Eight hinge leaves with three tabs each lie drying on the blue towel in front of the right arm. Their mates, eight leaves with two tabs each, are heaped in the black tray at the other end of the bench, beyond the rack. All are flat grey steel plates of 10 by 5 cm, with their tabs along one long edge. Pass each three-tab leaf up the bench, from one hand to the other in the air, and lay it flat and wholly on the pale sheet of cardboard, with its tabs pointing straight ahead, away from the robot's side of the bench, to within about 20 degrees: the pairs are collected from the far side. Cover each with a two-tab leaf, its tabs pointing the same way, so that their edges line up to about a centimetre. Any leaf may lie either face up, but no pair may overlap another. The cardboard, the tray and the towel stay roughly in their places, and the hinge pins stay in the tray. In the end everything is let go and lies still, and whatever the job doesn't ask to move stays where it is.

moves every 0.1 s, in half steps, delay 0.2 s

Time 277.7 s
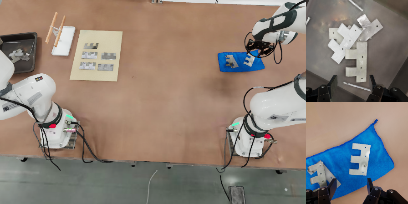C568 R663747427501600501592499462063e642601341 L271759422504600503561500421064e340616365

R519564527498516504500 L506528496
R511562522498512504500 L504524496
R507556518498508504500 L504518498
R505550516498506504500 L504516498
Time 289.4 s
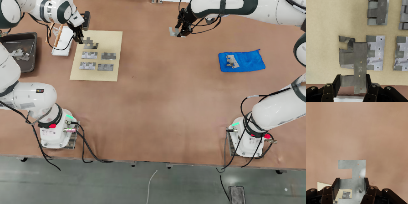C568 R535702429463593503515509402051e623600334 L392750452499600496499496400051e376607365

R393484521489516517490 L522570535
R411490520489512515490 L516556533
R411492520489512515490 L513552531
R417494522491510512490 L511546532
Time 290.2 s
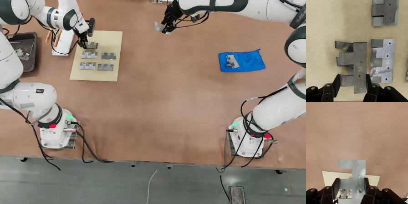C568 R516695429457590503503504400051e619602339 L394761453498600495498495400051e376613373

R445502520492506508490 L509526528
R451504520494504508490 L511526528
R453506520494504508490 L511524528
R455506518494504508490 L511524528
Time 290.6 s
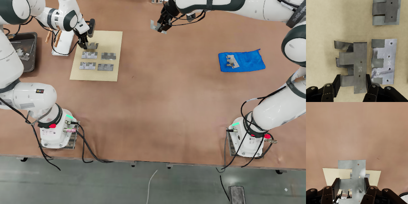C568 R511693430455589502500503400051e617603341 L394763453498600495498495400051e376613374

R455506518494504508490 L509524528
R459506518494504506490 L509524528
R463508520494504506490 L509522528
R469512519496502506490 L509520528
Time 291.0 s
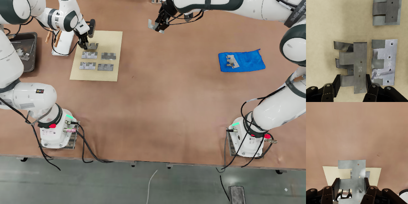C568 R508692430454589502499502400051e617604342 L394763453498600495498495400051e376614374

R473514519496500506490 L509520528
R475514519496500504490 L509520528
R475514519496500504490 L509518524
R477512519496500504490 L507516520
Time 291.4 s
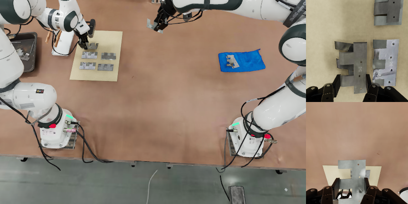C568 R507692430454589502498501400051e616604342 L395764454499600496498496400051e376614375

R477514519496500504490 L507514518
R477514519496500504490 L507512518
R477514519496500504490 L507512518
R477514519 L505510514
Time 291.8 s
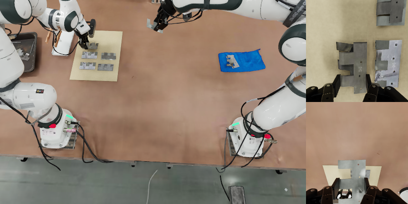C568 R507692430454589502498501400051e616604342 L395765455499600496498496400051e376615376

R477512519 L505510512
R477512517 L504508510
R479514515 L504508510
R483512513 L504506510
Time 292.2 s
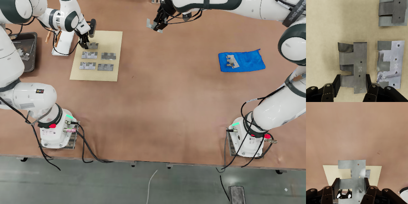C568 R507692430454589502498501400051e616604343 L395765455499600496498496400051e376615376

R484510511 L504506510
R486508511 L504506510
R486508511 L504508510
R486510509 L504508510
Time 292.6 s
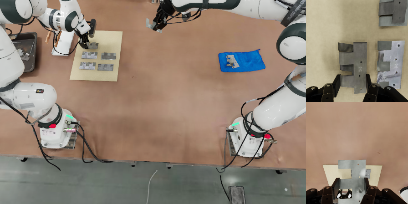C568 R506693431454589502498501400051e615605344 L395765455499600496498496400051e376616376

R488510509 L502508508
R490508508 L502506506
R490506506 L502504506
R490504506 L502504506
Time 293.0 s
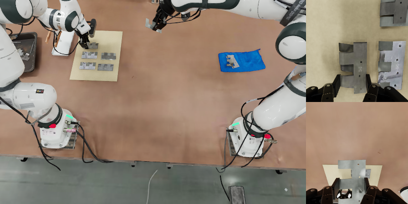C568 R506693431453588501498501400051e615605344 L395765456499600496498496400051e377616377

R492504506 L502504506
R492506506 L502504506
R492506506 L502504506
R492506506 L502504506
R492506506 L502504504
R492506506
R492506506
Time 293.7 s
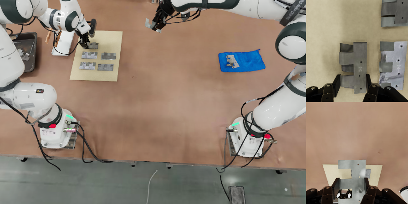C568 R505693431453588501498501400051e615605345 L395766456499600497498497400051e377616377

R494504504
R496502504
hold
hold
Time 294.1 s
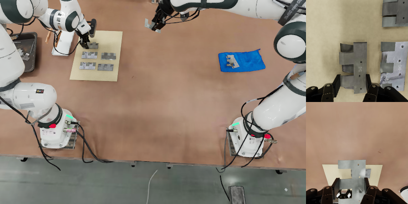C568 R504694432453588501498500400051e614606346 L395766457499600497498497400051e377616377

hold
hold
L500500500500500498525
L500500500500500498525
L500500500500500498525
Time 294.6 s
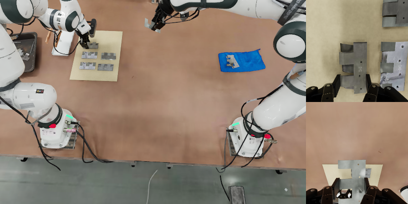C568 R504694432453588501498500400051e614606346 L395766457499600497498497400055e377616377

L500500498500500498517
hold
hold
hold
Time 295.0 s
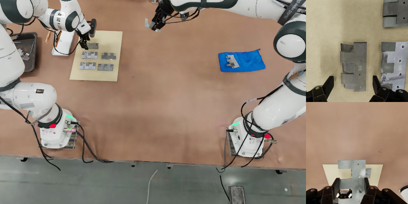C568 R504694432453588501498500400051e614606346 L396766457500600497498497400076e376616377

hold
hold
hold
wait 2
R496506498 L502478498
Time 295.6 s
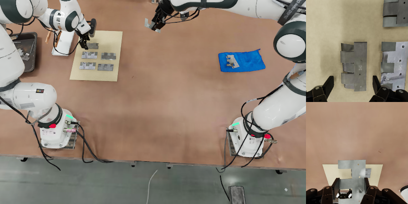C568 R504694432453588501498500400051e614606346 L395766457500600497498497400076e376616377

R494514498 L502456498
R488524499 L502440498500486500500
R484532501 L500426496498470500500
R478538503 L505420488498454498500
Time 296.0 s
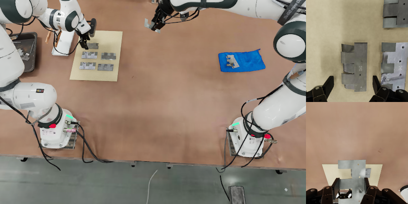C568 R504695432453588500498499400051e614607347 L396764458500600498501498400076e376615376

R474542505 L513420483496448498500
R472544505 L523424477496444496500
R468546505 L531430471496444496500
R466548506 L537436466496444496500
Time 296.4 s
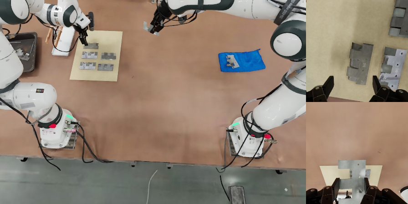C568 R501701431452588499498498400051e612608349 L397755459502600498525498403076e376612372

R464550508 L538440462496444496500
R462552510 L540442458494442496500
R462554510 L540444458494442496500
R462556512 L540444458494442496500
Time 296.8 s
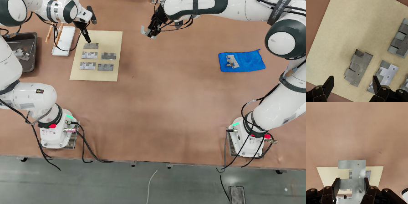C568 R497708431452588499498497400051e609611352 L402749457505600498550496414076e378609367

R464556512 L542446458494444496500
R467554514506500498490 L542448458494444496500
R469552513506500498490 L542450456494442496500
R471550513508500498490 L542452456494442496500
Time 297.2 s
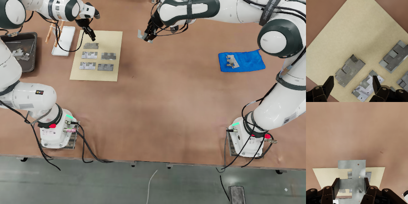C568 R493715431451587498498497400051e607615356 L408744455507600498570494428076e379607364

R471548513508500496490 L542452456494442496500
R473546513508500496490 L542452456494444496500
R473544513508500496490 L542452458494444496500
R475542513508500496490 L542454458492442496500
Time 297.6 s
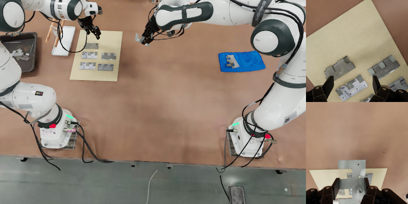C568 R490722431451587498498497400051e604618359 L415740453508600499587492451076e381605361

R477542513508500496490 L544454458492442496500
R479540513508500496490 L544454456492442494500
R479538513508500496490 L544454458492444494500
R479536513508502496490 L542454456492444494500
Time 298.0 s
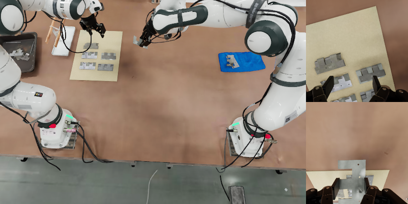C568 R486728431450587498498497400051e601622361 L423736450510599499597490480076e382604357

R481534513508502496490 L542454456492444494500
R480532511506500496490 L544454456490444494500
R482530511506500496490 L544454456490444494500
R484528511508500496490 L546454456490444494500
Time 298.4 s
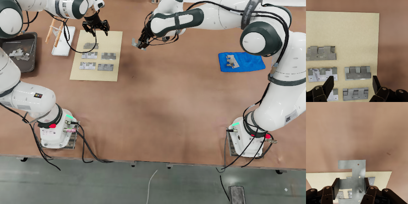C568 R484732431450587498498496400051e599625363 L429732447513599499599488508076e383603354

R484526511508500494490 L546454458490444494500
R488520511508500494490 L546454456490444494500
R490514510508500496490 L546454458490444494500
R492510508508500496490 L548454458488444493500
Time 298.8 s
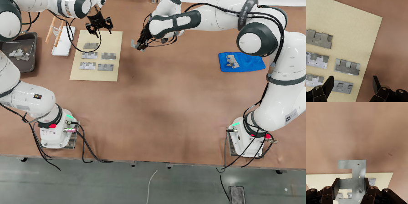C568 R483734431450587498498496400051e597627363 L435729445514599500594487532076e384602352

R496508508508500496490 L548454458488444493500
R496508508508500496490 L548456460488444493500
R496508508508500496490 L550458460488444495500
R496508508508500496490 L552460462488444495500
